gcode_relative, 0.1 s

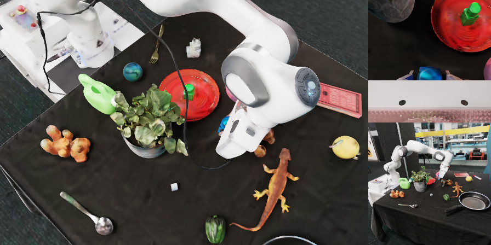R 658 -22 110, -39 -13 -91, -30 95 -1, 31. Camera 784 -331 758, -30 33 -89, 75 67 0

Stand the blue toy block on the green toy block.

G91 G1 X-27.3 Y8.8 Z9.2 A0.1 B0.0 C3.8 S0.0
